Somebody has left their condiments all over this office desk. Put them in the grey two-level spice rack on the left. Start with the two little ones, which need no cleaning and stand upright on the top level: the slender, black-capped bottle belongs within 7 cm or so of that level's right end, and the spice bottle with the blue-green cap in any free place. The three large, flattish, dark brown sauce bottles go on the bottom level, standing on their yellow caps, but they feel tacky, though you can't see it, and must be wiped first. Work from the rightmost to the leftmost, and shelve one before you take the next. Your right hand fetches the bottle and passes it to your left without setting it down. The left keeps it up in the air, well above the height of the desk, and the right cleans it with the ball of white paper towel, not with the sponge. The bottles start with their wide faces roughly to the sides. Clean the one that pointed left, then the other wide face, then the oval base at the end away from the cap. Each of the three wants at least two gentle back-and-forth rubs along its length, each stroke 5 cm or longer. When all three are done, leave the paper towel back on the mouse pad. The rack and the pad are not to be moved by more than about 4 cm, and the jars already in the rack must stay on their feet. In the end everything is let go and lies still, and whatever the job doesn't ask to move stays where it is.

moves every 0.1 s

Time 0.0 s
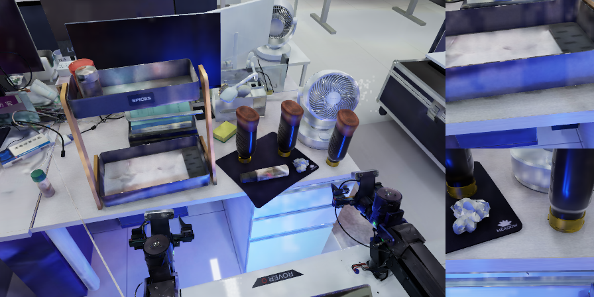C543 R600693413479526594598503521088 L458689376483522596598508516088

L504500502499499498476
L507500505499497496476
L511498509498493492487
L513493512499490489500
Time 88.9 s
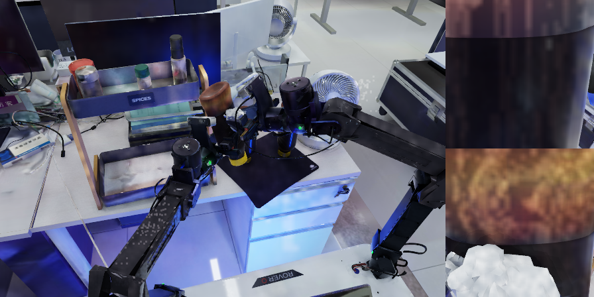C543 R506618404420534550553500585044 L506635408551500586580465452056

R500496502 L504502497
R502504501 L503503498
R501504502 L503503498
R500500500500500500490 L503503498
L503503498
L503503498
L503503498
L503503498
L503502498
L503502499
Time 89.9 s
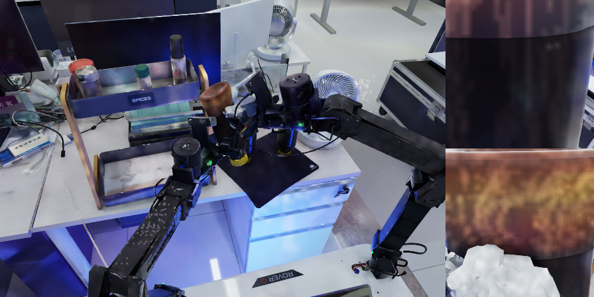C543 R506617404420534550553500585044 L506635408552500585580465451056

L502502499
L502501499
L502501499
L502501499
L502501499
L502501499
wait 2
R510496494
R520492488
R529492483
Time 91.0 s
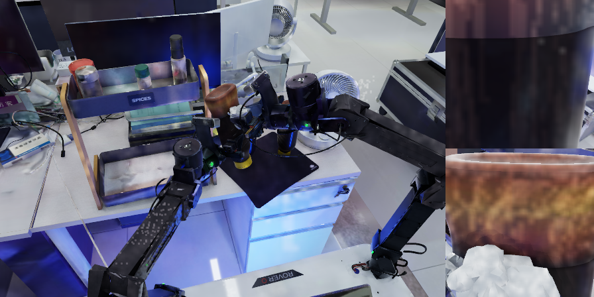C543 R510616402420534549552500585044 L510636406559500581576465445056

R534494480 L491501506500494500490
R531496483 L485501510499491500490
R530503484 L487501508508491513490
R532512483 L490501507517493526490
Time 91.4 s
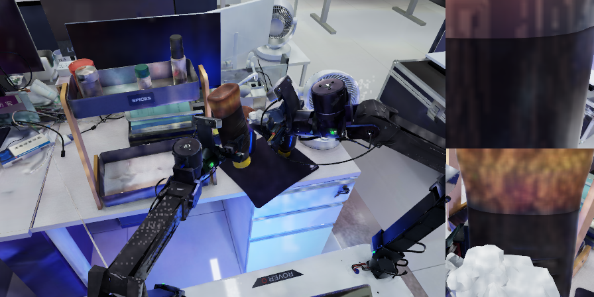C543 R522616395420534549552499585044 L509635406558500582579477444056

R531513483 L491503506521493531490
R531511484 L492503506522493533490
R531513484500502500490 L492503506522493535490
R530512485 L491504506521493534490
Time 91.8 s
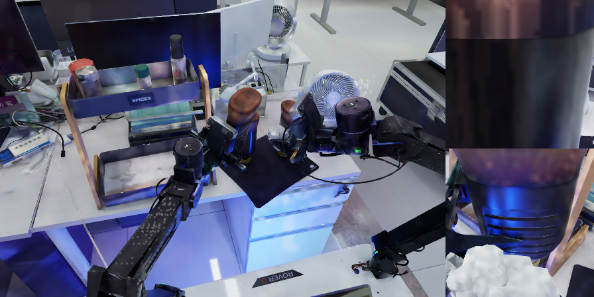C543 R533621388420534549552499585044 L510634406559499581578529444056

R530513485 L490505507524493537490
R532516484 L490504507527492542490
R524512489 L490504506520493531490
R519509493500503499490 L490504506521493534490
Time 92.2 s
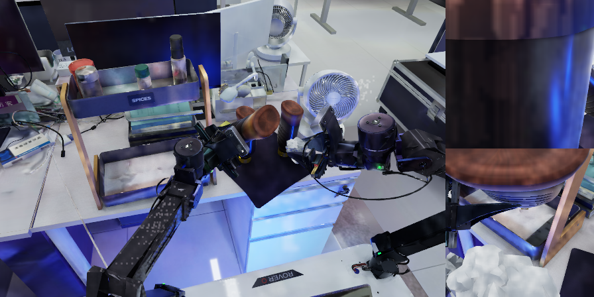C543 R542626382420533550552499585044 L510634406559499581553575462056

R517510493 L490505506526492541490
R513508496 L491506507531492548490
R507503500 L491506507532492550490
R503502501 L490507507532492550490
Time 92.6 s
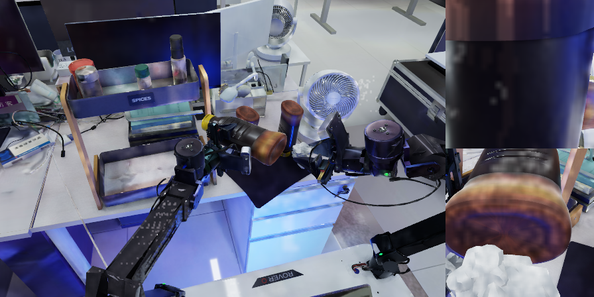C543 R545627380421534551553499585044 L510633406559499581500600501056

R503502501 L490508507532492550490
R493510507 L490508507532492550490
R483518513 L490507507533492550490
R475522515 L490507507529492544490
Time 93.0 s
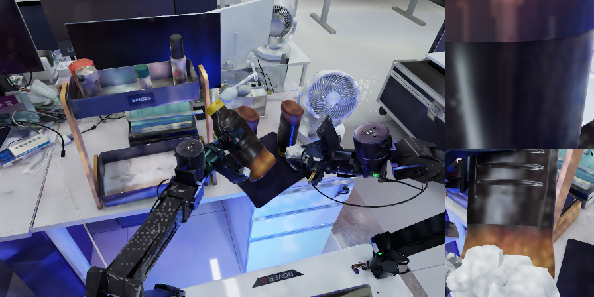C543 R541633384422535552555499584044 L510633406559499581444571542056

R473521514 L490507507524492538490
R474518515 L491507507521492534490
R484509509 L490507507512493521490
R484509509 L490507507504493509490
